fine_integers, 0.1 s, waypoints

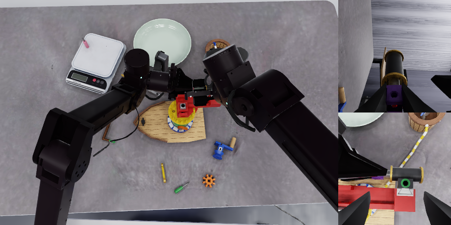R 394 -103 194, 47 7 -88, 9 -100 -3, 58. L 429 -71 126, -16 -99 -2, 5 -3 100, 15. Camera 148 13 748, 32 0 -95, 0 -100 0
39378,-10277,19435,-29931,-1290,-7577,5820,42867,-7127,12626,15912,-893,-1639,1538

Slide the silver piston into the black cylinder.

39317,-10275,19437,-29918,-1159,-7681,5767,42885,-7224,12620,15940,-919,-1584,2249
